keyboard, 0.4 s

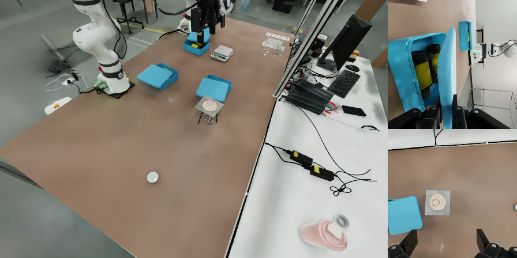R 64 275 605, 14 99 -9, -51 0 -86, 87. L 148 643 1609, -66 31 -68, -24 -95 -20, 14. Camera 776, 5 80 59, 100 -7 0

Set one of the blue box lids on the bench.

L> r2 x14
